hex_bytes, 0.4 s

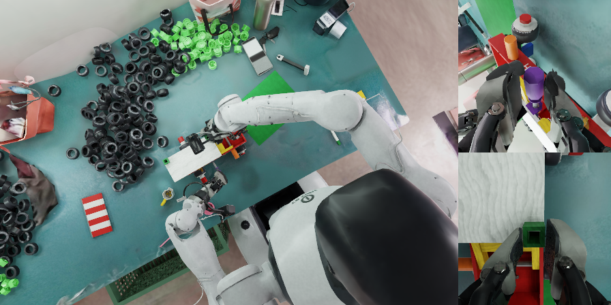R -82 1128 107, -41 88 -23, -49 0 87, 21. L -36 1155 -46, 52 62 58, -55 77 -33, 18. Camera 1265, 0 100 4, 100 0 0

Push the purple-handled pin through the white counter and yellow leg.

800800800800800800FFF7F58078158087BF821FFF
